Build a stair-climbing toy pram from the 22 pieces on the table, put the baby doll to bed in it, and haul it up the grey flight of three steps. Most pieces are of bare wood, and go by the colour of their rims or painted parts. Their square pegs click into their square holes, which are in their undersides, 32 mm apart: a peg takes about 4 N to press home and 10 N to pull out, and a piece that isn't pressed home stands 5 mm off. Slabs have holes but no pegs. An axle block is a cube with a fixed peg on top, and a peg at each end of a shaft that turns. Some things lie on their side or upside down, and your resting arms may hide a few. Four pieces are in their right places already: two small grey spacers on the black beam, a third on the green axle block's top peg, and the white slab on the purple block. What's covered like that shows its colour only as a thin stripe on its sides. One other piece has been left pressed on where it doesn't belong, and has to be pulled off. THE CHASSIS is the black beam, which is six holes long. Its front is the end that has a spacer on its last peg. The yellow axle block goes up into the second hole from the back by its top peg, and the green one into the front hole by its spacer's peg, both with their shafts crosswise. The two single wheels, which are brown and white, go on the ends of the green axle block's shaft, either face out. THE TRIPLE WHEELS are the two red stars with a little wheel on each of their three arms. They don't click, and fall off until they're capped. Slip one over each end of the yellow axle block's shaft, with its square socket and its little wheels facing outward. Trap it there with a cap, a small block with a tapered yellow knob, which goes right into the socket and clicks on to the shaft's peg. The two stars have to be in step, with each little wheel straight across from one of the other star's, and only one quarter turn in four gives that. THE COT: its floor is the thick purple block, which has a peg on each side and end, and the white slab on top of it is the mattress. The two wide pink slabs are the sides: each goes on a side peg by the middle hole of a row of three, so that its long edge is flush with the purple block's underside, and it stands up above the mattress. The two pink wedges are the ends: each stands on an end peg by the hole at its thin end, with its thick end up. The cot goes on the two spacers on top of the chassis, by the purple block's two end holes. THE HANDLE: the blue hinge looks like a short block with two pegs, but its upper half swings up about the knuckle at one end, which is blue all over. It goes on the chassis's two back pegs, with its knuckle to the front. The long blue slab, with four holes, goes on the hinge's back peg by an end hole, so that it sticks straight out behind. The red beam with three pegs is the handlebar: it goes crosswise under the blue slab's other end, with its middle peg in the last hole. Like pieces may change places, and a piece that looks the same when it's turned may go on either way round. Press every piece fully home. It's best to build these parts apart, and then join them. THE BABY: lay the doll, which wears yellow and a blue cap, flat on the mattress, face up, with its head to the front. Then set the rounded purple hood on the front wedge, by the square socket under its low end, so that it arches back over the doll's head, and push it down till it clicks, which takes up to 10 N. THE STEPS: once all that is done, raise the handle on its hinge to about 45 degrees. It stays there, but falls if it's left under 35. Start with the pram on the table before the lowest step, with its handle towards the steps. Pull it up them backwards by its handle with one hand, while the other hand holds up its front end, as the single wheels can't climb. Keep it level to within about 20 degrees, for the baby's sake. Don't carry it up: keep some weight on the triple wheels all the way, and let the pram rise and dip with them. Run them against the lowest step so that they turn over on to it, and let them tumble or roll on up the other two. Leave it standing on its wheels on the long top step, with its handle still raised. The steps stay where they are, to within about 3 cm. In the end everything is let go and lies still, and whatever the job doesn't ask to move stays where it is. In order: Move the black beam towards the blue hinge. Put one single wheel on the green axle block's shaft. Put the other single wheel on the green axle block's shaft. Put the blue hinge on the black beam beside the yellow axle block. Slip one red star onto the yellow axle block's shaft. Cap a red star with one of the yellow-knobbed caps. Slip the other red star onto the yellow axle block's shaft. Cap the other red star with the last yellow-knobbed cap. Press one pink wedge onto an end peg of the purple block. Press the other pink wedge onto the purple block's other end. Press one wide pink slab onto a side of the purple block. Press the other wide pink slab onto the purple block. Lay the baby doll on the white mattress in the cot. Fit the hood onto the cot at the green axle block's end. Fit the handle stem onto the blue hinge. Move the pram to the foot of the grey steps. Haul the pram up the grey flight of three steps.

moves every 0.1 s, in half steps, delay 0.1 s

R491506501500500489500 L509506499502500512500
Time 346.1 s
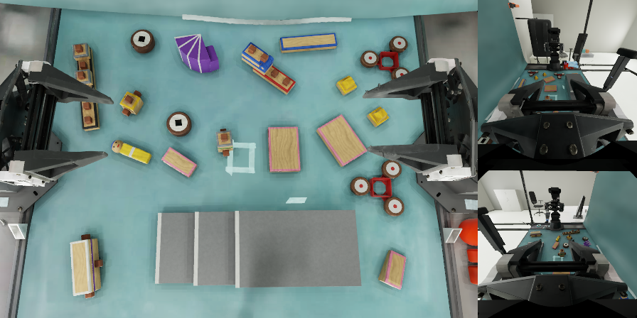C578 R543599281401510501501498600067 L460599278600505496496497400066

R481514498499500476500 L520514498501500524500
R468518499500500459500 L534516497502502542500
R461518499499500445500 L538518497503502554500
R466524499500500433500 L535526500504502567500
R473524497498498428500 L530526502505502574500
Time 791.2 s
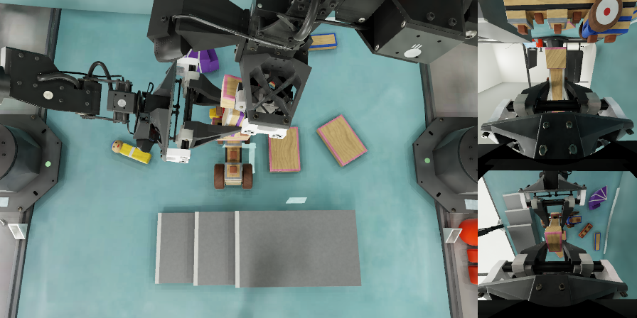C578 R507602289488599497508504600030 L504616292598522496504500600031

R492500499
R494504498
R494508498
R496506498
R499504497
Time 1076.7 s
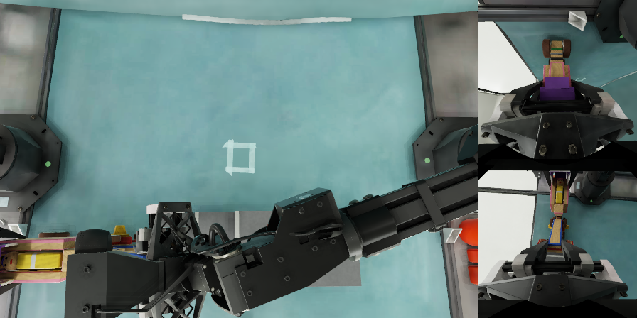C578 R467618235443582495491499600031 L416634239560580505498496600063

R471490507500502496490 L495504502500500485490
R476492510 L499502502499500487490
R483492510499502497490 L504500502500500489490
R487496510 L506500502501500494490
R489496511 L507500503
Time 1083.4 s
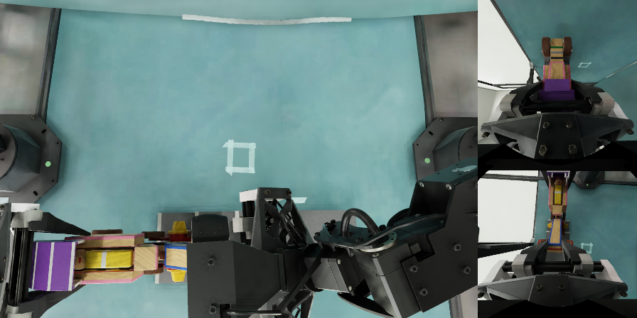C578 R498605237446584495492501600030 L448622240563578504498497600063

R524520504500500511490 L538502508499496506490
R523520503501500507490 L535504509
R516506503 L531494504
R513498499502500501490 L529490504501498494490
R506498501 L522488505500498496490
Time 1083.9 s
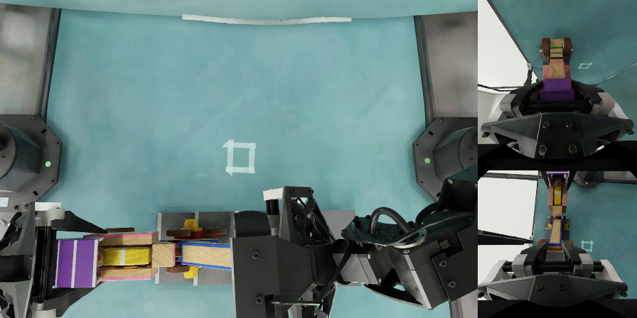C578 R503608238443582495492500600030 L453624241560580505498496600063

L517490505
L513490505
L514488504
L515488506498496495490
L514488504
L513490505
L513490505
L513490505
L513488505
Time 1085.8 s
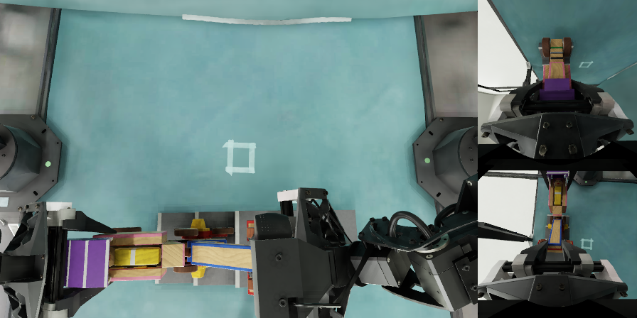C578 R507608238442581496492500600030 L457623241559581505498496600063

R510468502499500493490 L527464503498498488490
R515460495497498497490 L529464508498498490490
R519460495496500498490 L535466510499498493490
R524460495 L537468509501498494490
R529462497 L541470506501498494490
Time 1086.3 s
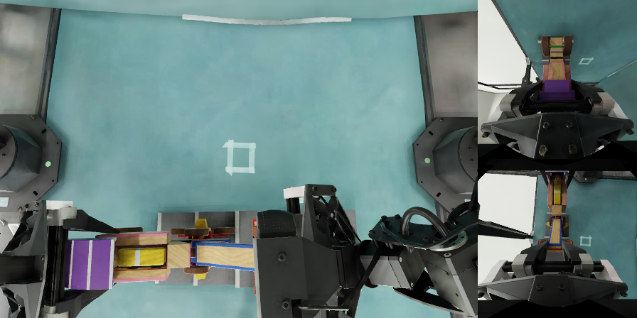C578 R509604239446584496493500600030 L460618241561579505497496600063

R530466500499500502490 L543474505499498493490
R530472500 L543484505501498494490
R529482499 L543490507
R528494501 L540498508
R526504500 L540496508
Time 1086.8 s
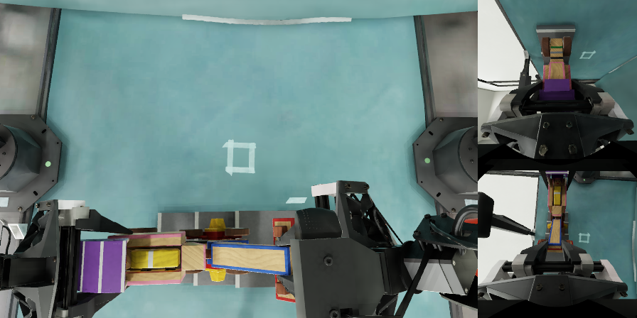C578 R516599238445583496493500600031 L466615241562578505497496600063

R529516499498498504490 L540500508499498502490
R533528499499500508490 L540504508499496506490
R530524500500500504490 L541500511499496502490
R531508498 L542492509
R529504499 L542490509
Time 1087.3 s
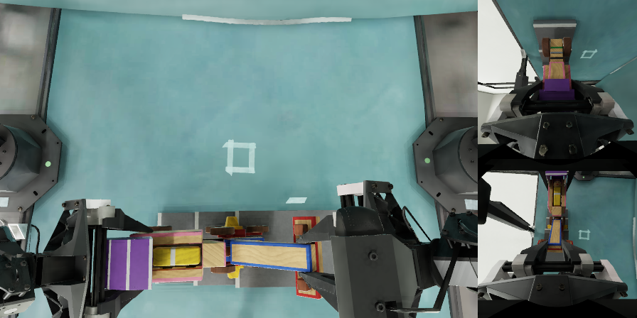C578 R522601239443582497493499600031 L473617241560580506497495600063

R532504496497498503490 L541488506496498498490
R527492494498498499490 L535484509497498497490
R520482493498496495490 L533480510498496490490
R523480492499496493490 L535480509499496491490
R525480493498498495490 L540482508499498491490
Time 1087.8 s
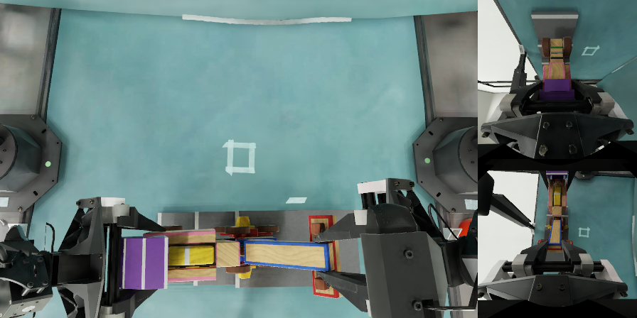C578 R526600239443582496492499600031 L477615242560579505497496600063

R528490495 L542486509
R529498497499502497490 L542488509
R535504495 L544488510500498500490
R538506497 L548488510
R548508499502500501490 L555486508
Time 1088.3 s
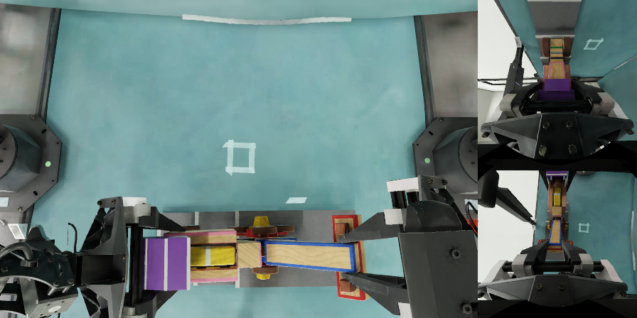C578 R533597239444583496493500600031 L484614242561579505497496600063

R555508499 L563488511
R565510501500500504490 L571486513500498500490
R571510502 L576486515498496504490
R568508503 L574484514
R563504501 L569488516
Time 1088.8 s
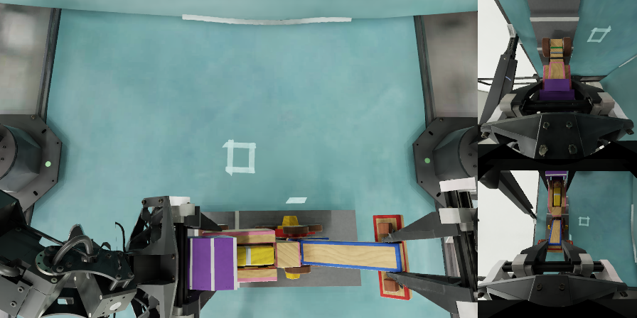C578 R548598239442582495493501600031 L499613242559580505497495600063

R551500498501498498490 L558490516499496493490
R541494496500498496490 L552492516500496489490
R526494496502498490490 L539500516500496489490
R512496498505498487490 L528506516499496487490
R503496497504500486490 L518504514500498489490
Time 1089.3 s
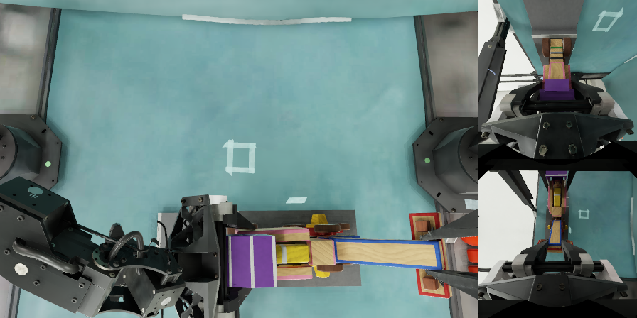C578 R557597240445583496493500600031 L508614242563578505497496600063

R501498494502502490490 L513502514500498489490
R498500495501502494490 L507498514501498494490
R496502494 L503498512
R496504494 L503496514
R494504493 L501498513
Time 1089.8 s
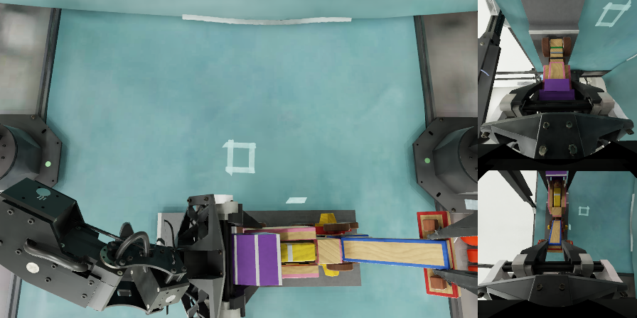C578 R558596240449586496493500600031 L510615243566575505497496600063

R494504493 L501498513
R494506493 L501496513
R494502493 L501498513
R494504493 L503496514
R494506493 L501496513
R494504493 L502496512
R494506493 L501498513
R494506493 L501498513
R494506493 L501496513
R493504495 L502496516
R494504493 L501498513
R494504493 L501496513501496498514
R494504493 L501498513501498498505
R494504493 L501496513
R493504495 L502492510
R493504495 L502492510
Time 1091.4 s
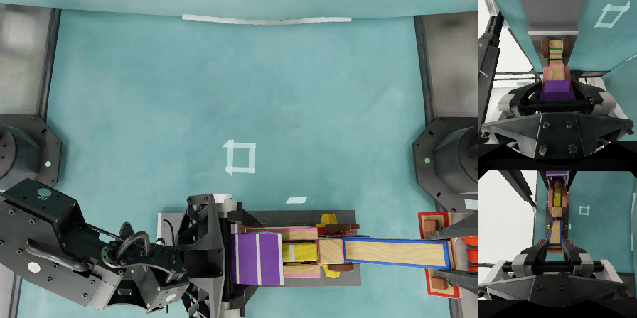C578 R558596240449586496493501600031 L510616243566575506496495600066

R493504495 L503494512
R493504495 L498492506
R494502498 L492490499501500498500
R495500496 L486482498
R494502498 L480474496500502500500
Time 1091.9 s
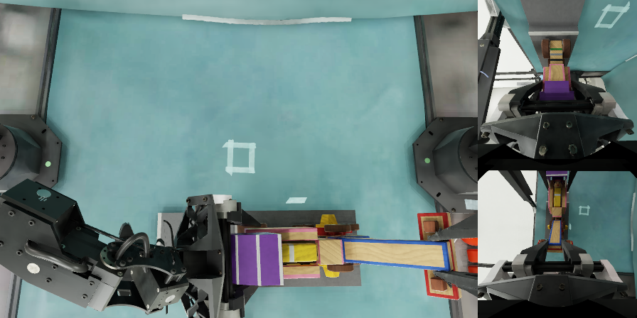C578 R558596240450586496493500600031 L509616243565576506496495600066

R496504498 L473456502
R496504498 L468442499
R499502497 L462418497497502492500
R498504499 L455408494498504490500
R499504497 L450394496498502490500
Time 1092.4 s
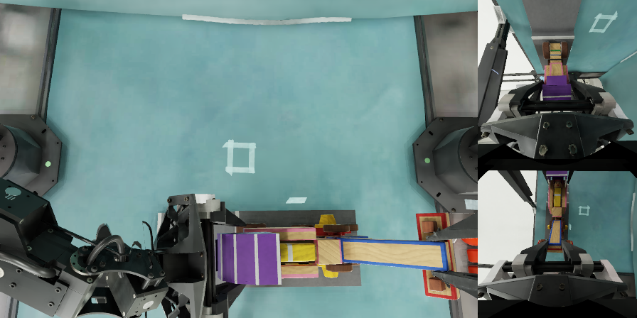C578 R557596240449586496493500600031 L503611243563577507496494600066

R499504497 L446386494496502490500
R499504497 L446388494495502491500
R498504499 L450394496497502492500
R499502497 L460408498497502492500
R499506497 L466420499497502492500
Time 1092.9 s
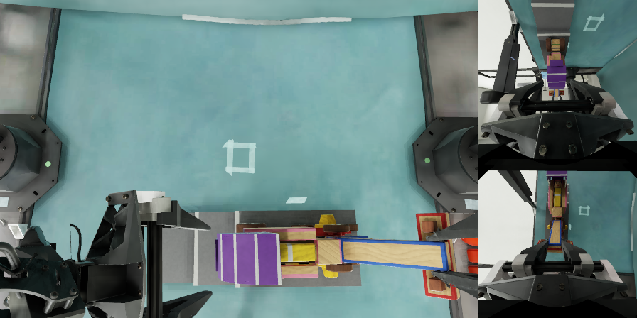C578 R557596240449586496493500600031 L492594242564577507496494600066

R499504497 L476436501497502492500
R499504497 L485448500497502492500
R499502497 L492460499497502492500
R499504497 L495466502497502492500
R499502497 L496468500497502492500
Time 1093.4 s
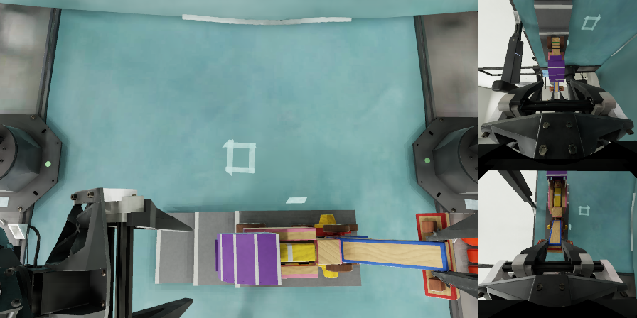C578 R557596240449586496493500600031 L489588241564577507496494600066

R499502497 L497470501497502492500
R498504499 L497472501497502492500
R498504499 L497472501497502492500
R499504497 L499470502497500492500
L497472501497502492500
R499504497 L497472501497502492500
L497472501497502492500
L497472501499502493500
L497472501497502492500
L498472499497502492500
L498472499497502492500
L497474501497502492500
L497474501497502492500
L497472501497502492500
L497474501498500495500
L497474501498502495500
L500474500497502492500
L500476500497502492500
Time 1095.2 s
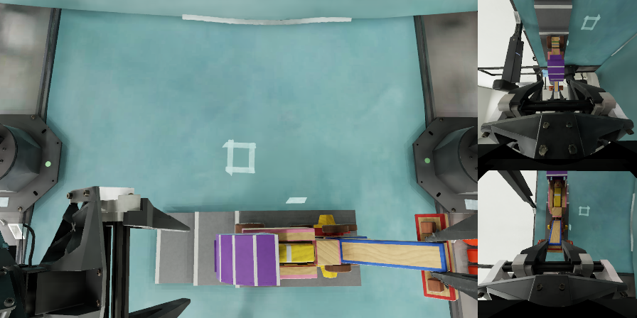C578 R557596240449586496493500600030 L488587242564577507496494600066

L500476500497502492500
L499478502498500495500
L497476501499500493500
L499476502499500493500
L500476500497502492500
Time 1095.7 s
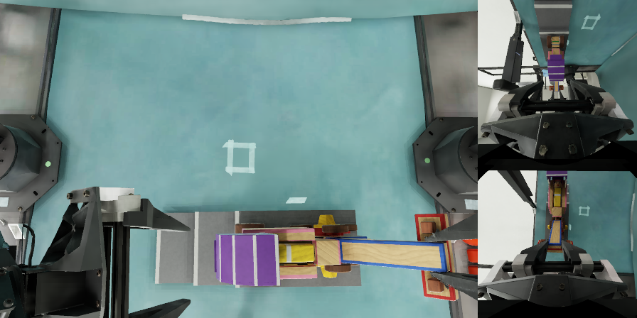C578 R557596240449586496493500600030 L488587241564576507496494600066

L499478502496500494500
L499478502496500494500
L499476502499500493500
L499476502499500493500
L499478502498500495500
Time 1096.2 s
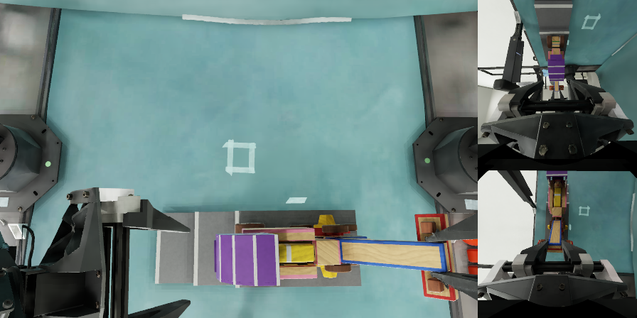C578 R557596240449586496493500600030 L488587241564576507496494600066

L499478502496502494500
L500476500497502492500
L500478500497502492500
L499478502499500493500
L500478504498500495500
